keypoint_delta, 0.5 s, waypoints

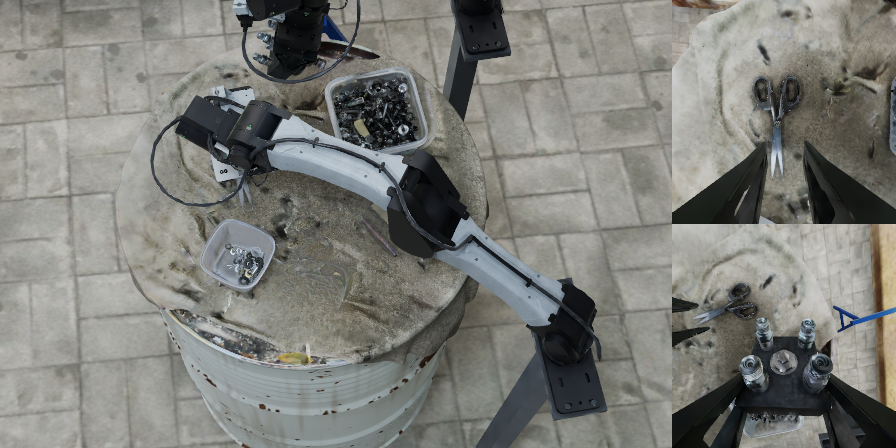R -70 1395 878, -24 97 -4, 10 7 99, 67. L -142 1470 727, -10 91 39, 97 1 24, 40. Camera 1533, 0 92 38, 100 0 0

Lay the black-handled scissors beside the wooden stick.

R500500500504503540496497460 L487528506500499502491497499
